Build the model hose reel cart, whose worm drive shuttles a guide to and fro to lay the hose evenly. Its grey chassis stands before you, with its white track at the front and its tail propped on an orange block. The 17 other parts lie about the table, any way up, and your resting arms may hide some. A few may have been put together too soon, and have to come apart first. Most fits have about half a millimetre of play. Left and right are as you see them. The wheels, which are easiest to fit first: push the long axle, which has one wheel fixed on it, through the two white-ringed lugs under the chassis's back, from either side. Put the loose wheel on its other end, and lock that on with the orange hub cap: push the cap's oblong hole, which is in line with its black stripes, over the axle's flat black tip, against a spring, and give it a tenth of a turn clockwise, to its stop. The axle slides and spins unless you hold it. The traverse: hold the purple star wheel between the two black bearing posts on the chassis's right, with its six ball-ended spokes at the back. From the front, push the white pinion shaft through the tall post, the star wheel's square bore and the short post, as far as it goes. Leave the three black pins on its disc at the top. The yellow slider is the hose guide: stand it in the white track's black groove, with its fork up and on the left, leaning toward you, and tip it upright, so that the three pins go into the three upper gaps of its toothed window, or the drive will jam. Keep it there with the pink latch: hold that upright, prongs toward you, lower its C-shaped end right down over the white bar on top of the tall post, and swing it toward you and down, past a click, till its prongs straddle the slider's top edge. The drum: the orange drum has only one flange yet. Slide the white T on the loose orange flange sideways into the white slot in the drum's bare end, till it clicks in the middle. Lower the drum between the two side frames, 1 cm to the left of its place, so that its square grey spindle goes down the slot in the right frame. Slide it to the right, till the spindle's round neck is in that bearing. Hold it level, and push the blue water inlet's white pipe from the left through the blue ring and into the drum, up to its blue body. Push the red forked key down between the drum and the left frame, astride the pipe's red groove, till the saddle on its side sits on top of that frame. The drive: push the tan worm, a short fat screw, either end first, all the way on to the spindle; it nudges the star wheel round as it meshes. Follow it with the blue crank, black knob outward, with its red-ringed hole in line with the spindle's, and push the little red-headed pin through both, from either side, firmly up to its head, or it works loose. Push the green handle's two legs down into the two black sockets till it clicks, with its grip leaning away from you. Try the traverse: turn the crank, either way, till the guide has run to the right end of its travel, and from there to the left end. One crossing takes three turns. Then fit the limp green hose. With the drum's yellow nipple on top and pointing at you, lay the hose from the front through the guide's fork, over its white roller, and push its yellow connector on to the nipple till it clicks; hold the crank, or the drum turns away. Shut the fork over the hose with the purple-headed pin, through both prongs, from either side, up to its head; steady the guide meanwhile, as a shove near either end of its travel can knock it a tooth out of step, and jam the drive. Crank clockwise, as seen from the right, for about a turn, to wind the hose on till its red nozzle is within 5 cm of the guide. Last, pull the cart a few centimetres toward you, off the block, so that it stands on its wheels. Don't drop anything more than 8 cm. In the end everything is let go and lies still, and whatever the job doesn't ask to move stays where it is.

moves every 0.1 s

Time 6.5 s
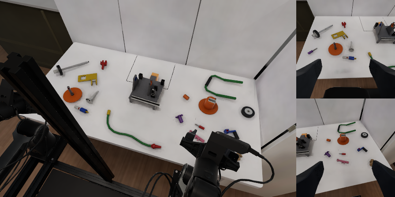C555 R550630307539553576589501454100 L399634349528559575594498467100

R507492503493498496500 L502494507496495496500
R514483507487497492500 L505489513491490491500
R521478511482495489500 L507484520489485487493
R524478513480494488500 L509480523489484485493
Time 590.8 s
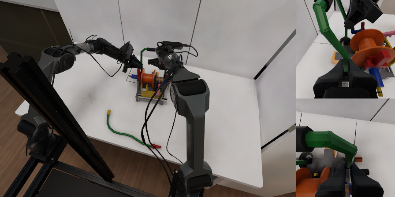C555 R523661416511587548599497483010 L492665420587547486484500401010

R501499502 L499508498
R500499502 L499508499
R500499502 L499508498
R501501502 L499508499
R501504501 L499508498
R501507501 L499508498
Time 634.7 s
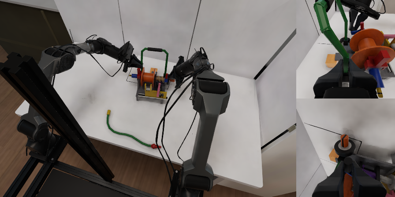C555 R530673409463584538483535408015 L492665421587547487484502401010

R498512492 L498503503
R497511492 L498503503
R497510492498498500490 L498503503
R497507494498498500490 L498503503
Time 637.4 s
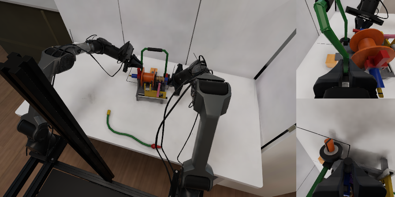C555 R529679401462585537485533407015 L492665421587547487484502401010

R497503492 L498503503
R498502492 L498503503
R497501491 L498503503
R497501490 L498503503
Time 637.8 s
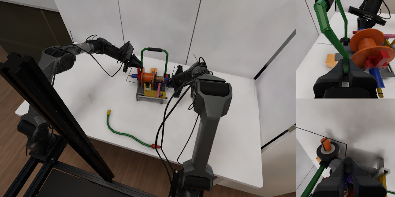C555 R529679399462585537484534407015 L492665421587547487484502401010

R498500491 L497503503
R498499492 L497503503
R498498492 L498503503
R498497491 L498503503
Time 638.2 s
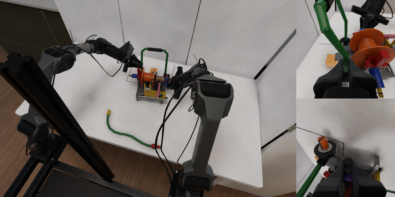C555 R528678396462585537484534407015 L492665421587547487484502401010

R498497491 L498503503
R498496492 L498503503
R498495493 L497503503
R498494493 L498503503
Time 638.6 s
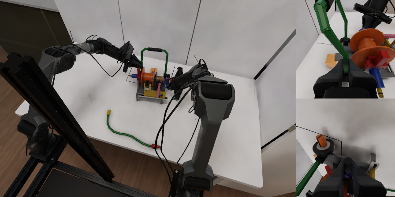C555 R528677394462585537484534407015 L492665421587547487484502401010

R498493493 L498503503
R498492494 L498503503
R498491495 L498503503
R498491495 L497503503
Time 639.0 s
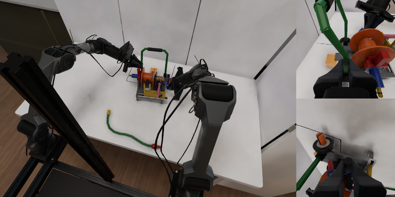C555 R528675393463585538484534407015 L492665421587547487484502401010

R498490495 L498503503
R498491496 L498503503
R498491497501500500490 L498503503
R498490498 L497503503
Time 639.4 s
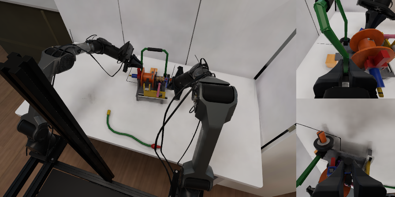C555 R528673392463585538484534407015 L492665421587547487484502401010

R498488499 L498503503
R498488499 L498503503
R498489500 L498503503
R498488501 L498503503
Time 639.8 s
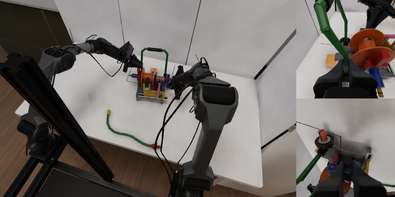C555 R527671391463585538484534407015 L492665421587547487484502401010

R499487502 L498503503
R499485503 L498503503
R499484504 L498503503
R499486504 L498503503
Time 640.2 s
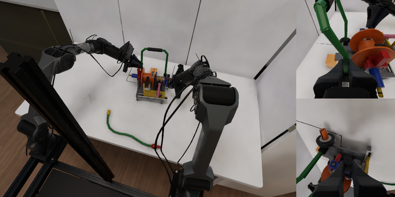C555 R528669391463585537485534407015 L492665421587547487484502401010

R499486505 L498503503
R499485506 L498503503
R500484508 L497503503
R500484508 L498503503
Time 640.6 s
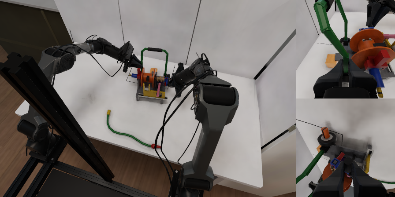C555 R528668392463586536486533407015 L492665421587547487484502401010

R500484509 L498503503
R500485511 L498503503
R501485512502502501490 L497503503
R501486513502502501490 L498503503
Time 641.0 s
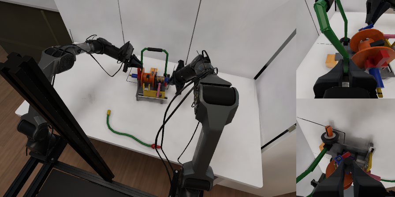C555 R528665393463586536486533407015 L492665421587547487484502401010

R501490511502502501490 L498503503
R501492511 L498503503
R501492512 L498503503
R501492514 L497503503
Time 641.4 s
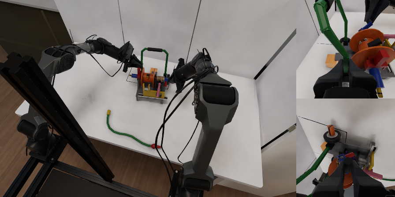C555 R528663394462585536487533407015 L492665421587547487484502401010

R502492515502502501490 L498503503
R502493513502503501490 L498503503
R502494514502503500490 L498503503
R502496514502503500490 L498503503
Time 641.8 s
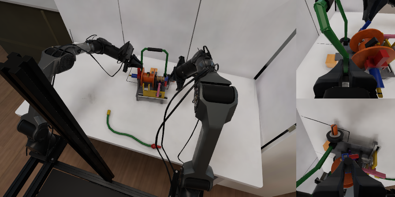C555 R528662397462585536486533407015 L492665421587547487484502401010

R503496516 L497503503
R503497516 L498503503
R503499516 L498503503
R503501514 L498503503
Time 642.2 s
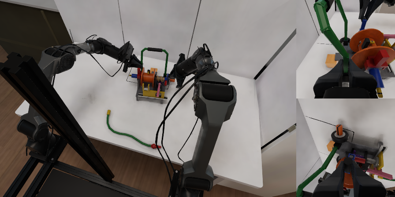C555 R529661401462585538486535407015 L492665421587547487484502401010

R503502513 L498503503
R502503512 L498503503
R502504511 L498503503
R502505511 L498503503
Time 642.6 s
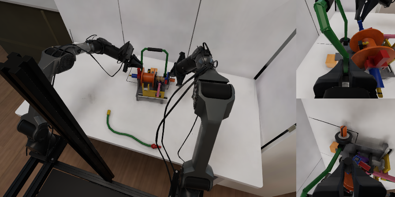C555 R529662404463584538485535408015 L492665421587547487484502401010

R502506510 L497503503
R502507510 L497503503
R501507509 L498503503
R501508508 L498503503
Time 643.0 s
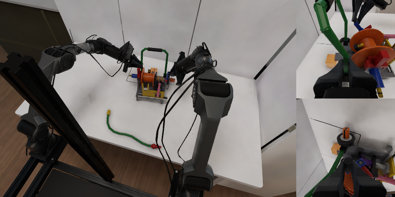C555 R530664406463584539485536408015 L492665421587547487484502401010

R501508507 L498503503
R501509507499501500490 L498503503
R501507506 L498503503
R501508505 L498503503
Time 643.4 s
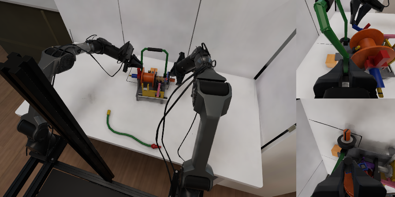C555 R530666408463585538485535408015 L492665421587547487484502401010

R501508505 L498503503
R501510505 L497503503
R500511504 L498503503
R500510503 L498503503
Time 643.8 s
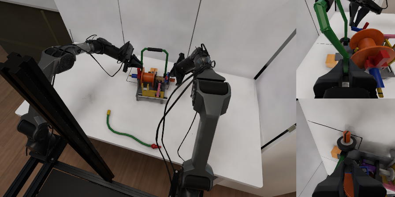C555 R530668409463585538484534407015 L492665421587547487484502401010

R500510502499499500490 L498503503
R500510501 L497503503
R500511501 L497503503
R500511501 L498503503
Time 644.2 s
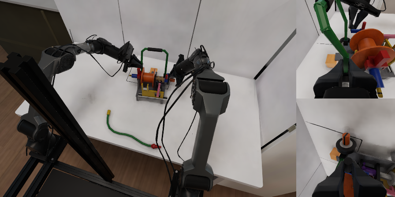C555 R530670409463585537485534407015 L492665421587547487484502401010

R500509501 L498503503
R500510500 L498503503
R500510499 L498503503
R499510498 L498503503
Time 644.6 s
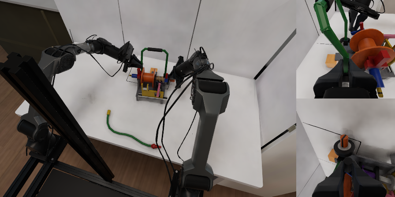C555 R530673408463585537485534407015 L492665421587547486484502401010

R499511497 L498503503
R499508499 L497503503
R499507498 L497503503
R499506498 L498503503
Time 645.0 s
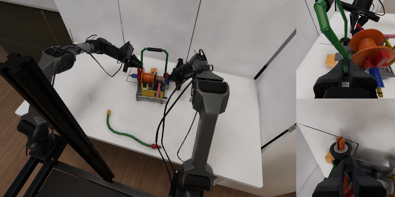C555 R530676407462585536486533407015 L492665421587547486484502401010

R499507497 L498503503
R499505498 L498503503
R499504498 L497503503
R499503498 L498503503
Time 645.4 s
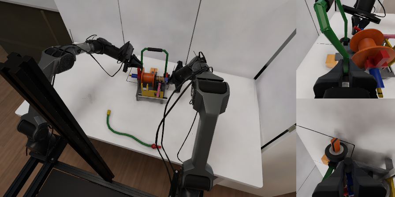C555 R529678405462585535486533406015 L492665421587547486484502401010

R498504497 L498503503
R498505496 L498503503
R499503498 L497503503
R499503497 L497503503
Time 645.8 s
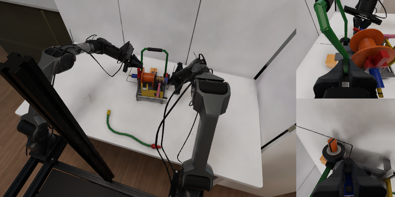C555 R529679403462585536485533407015 L492665421587547486484502401010

R499504495 L498503503
R499504493 L498503503
R498504493 L497503503
R498503492 L498503503
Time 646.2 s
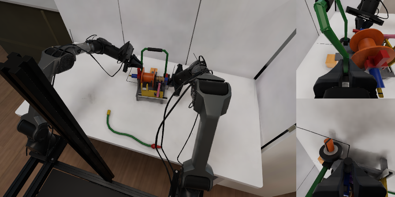C555 R529679401462585537485533407015 L492665421587547486484502401010

R498503492 L498503503
R498502491 L498503503
R497502491 L497503503
R497501491 L497503503
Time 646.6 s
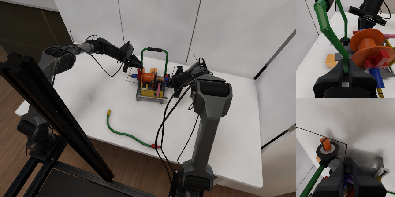C555 R528679399463585538484534407015 L492665421587547486484502401010

R498500491 L498503503
R498499491 L498503503
R498498491 L498503503
R498497492 L498503503
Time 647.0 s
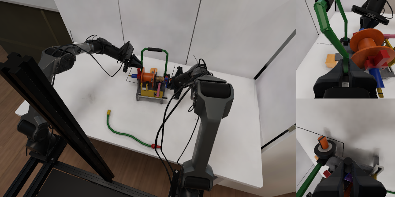C555 R528678396463585538484534407015 L492665421587547486484502401010

R498496492 L498503503
R498495492 L497503503
R498495492 L498503503
R498494493 L498503503
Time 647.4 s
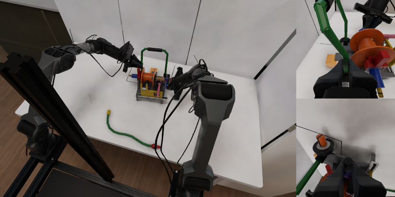C555 R528677394463585538484534407015 L492665421587547486484502401010

R498493494 L497503503
R498492495 L497503503
R498491495 L498503503
R498493496 L498503503
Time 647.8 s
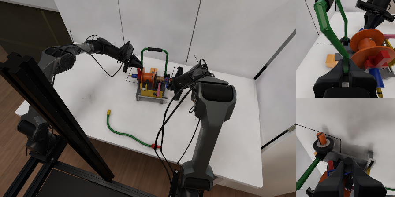C555 R528675393463585538484535407015 L492665421587547486484502401010

R498492496 L498503503
R498491497 L498503503
R498489497 L498503503
R498488497 L498503503
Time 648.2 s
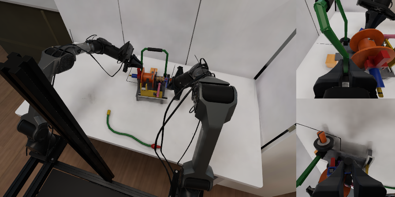C555 R528673392463585538485534407015 L492665421587547486484502401010

R498490498 L498503503
R498489499 L498503503
R499488501 L497503503
R499486501 L497503503
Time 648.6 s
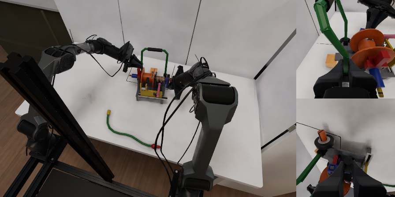C555 R527671391463585537484534407015 L492665421587547486484502401010

R499485502 L498503503
R498487502 L498503503
R499487503 L497503503
R499486505502500501490 L497503503
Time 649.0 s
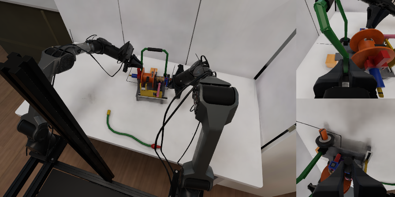C555 R528670391463585537485533407015 L492665421587547486484502401010

R499484506 L498503503
R499483506 L498503503
R499485506 L497503503
R499485507 L498503503
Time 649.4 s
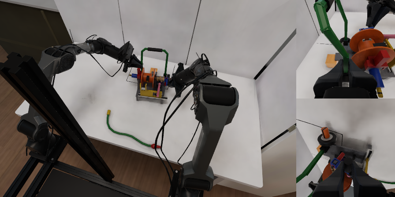C555 R528668392463585536486533407015 L492665421587547486484502401010

R500485509 L498503503
R500484510 L498503503
R500485511 L497503503
R500487512 L498503503
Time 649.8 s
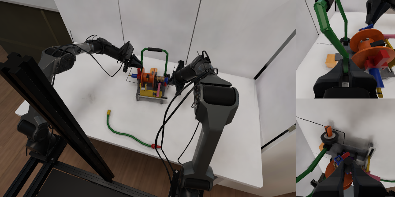C555 R528665393462585536486534407015 L492665421587547486484502401009

R501488513 L498503503
R501490513 L497503503
R502490514501503501490 L497503503
R501492511501503501490 L498503503
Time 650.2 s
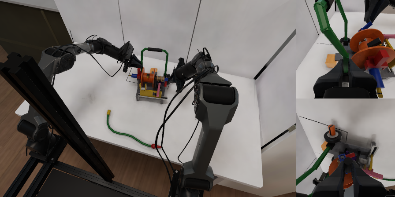C555 R528663395462585536487533407015 L492665421587547486484502401009

R501493512502503500490 L498503503
R502494513502502500490 L498503503
R503494515 L498503503
R503495516502502500490 L498503503
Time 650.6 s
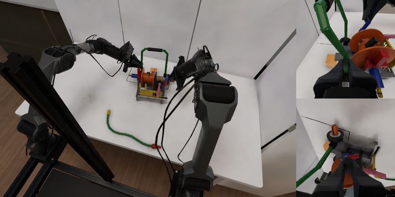C555 R528662397462585536487533407015 L492665421587547486484502401009

R503497516502503500490 L497503503
R503499516 L498503503
R503500515 L498503503
R502501514 L498503503
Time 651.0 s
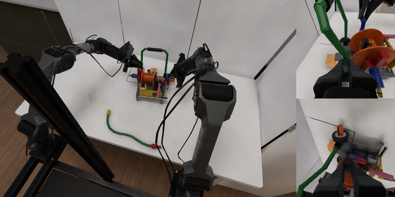C555 R529661401462585538485535407015 L492665421587547486484502401009

R502503512 L497503503
R502504511 L497503503
R502505511 L498503503
R501505511 L498503503
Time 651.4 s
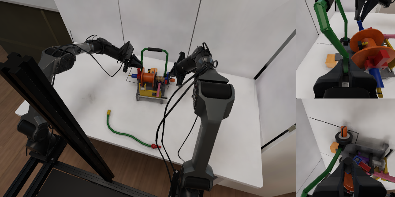C555 R530662404463584539485536408015 L492665421587547486484502401009

R501506510 L497503503
R501507509 L497503503
R501507508 L498503503
R501508508499501501490 L498503503
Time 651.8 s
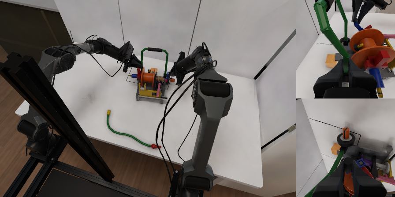C555 R530664406463584539485535408015 L492665421587547486484502401009

R501506507 L498503503
R501507506 L497503503
R501507505 L498503503
R501508505 L498503503
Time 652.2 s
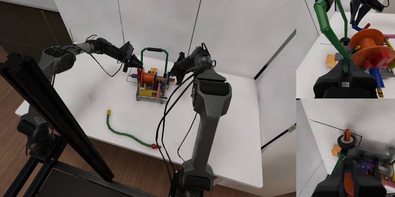C555 R530666408463585538484535408015 L492665421587547486484502401009

R501509505 L497503503
R501507504 L498503503
R501508503 L498503503
R500509503499500500490 L497503503
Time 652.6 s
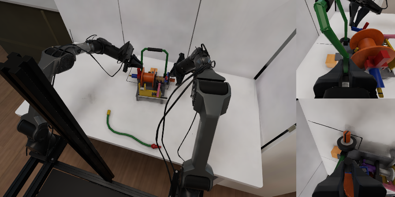C555 R530668408463585538484535408015 L492665421587547486484502401009

R500511503 L497503503
R500511503 L498503503
R500508502 L498503503
R500508501 L497503503
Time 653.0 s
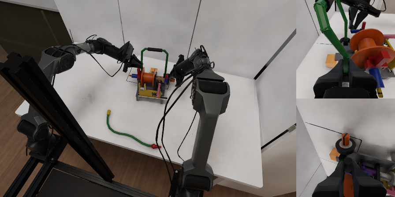C555 R530671409463585537484533407015 L492665421587547486484502401010

R500509501 L497503503
R500511500 L498503503
R499512498 L498503503
R499509499 L497503503
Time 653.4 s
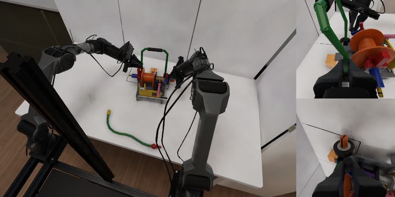C555 R530673408463585537485533407015 L492665421587547486484502401010

R499508498 L497503503
R499508498 L498503503
R498509497 L498503503
R498507498 L497503503
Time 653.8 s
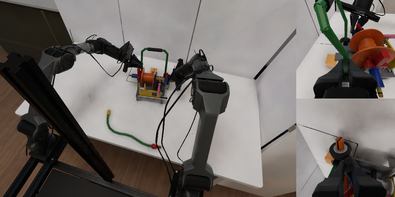C555 R530676407462585536485533407015 L492665421587547486484502401010

R498506497 L497503503
R499505498 L498503503
R499504497 L498503503
R499503498502501500490 L497503503
